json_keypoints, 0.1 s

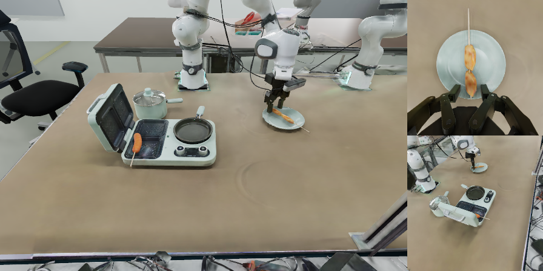R 340 417 36, 3 2 -100, 50 -87 0, 53. Camera 1247 35 619, -77 2 -64, 2 100 0
{"arm": {"points": [336.7, 414.4, 155.8, 322.0, 448.8, 36.0, 358.7, 385.5, 35.7]}}

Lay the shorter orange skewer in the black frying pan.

{"arm": {"points": [335.7, 413.1, 169.9, 321.0, 447.6, 50.1, 357.7, 384.0, 49.8]}}
